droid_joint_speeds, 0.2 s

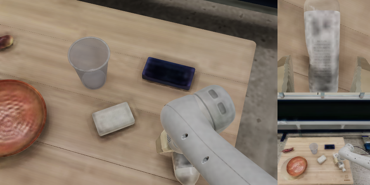R joints -31 55 63 88 -56 60 -157, 531 -181 48, 16 6 -98, 36 -93 0, 113. Camera 173 -171 953, 45 13 -88, 28 -96 0

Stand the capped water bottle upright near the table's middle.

[0.06, 0.14, -0.06, -0.03, -0.12, -0.07, 0.05, 0.24]
